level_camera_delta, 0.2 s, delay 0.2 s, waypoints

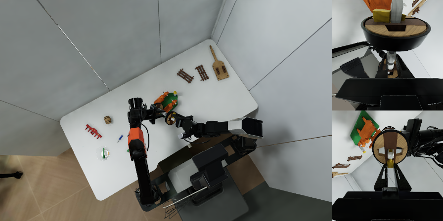R 49 1221 252, -62 55 56, -76 -58 -28, 14. L -17 1287 274, 86 47 19, 14 -57 81, 20. Camera 1462, 0 98 22, 100 0 0

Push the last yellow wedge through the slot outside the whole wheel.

R498506490499498499486 L500500500501500500480
